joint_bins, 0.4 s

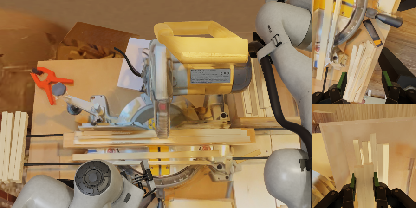R joints -14 40 3 -77 9 112 -10, 709 -409 162, -3 19 -98, -7 -98 -19, 33. L joints -34 -27 -5 -157 -5 132 41, 287 71 199, 0 -3 -100, -96 -28 1, 70. Camera 182 -33 1290, 31 -2 -95, -6 -100 0

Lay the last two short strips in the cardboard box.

129 129 127 131 128 126 129 0 128 128 128 128 128 126 128 196
